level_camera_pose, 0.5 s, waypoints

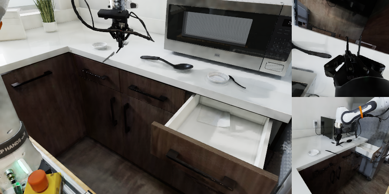R -123 316 975, 0 100 0, -95 0 31, 9. Camera 398, 1 55 84, 100 -1 0
R469579494500600500405500531009

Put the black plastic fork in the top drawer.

R506583472498600499436500577000
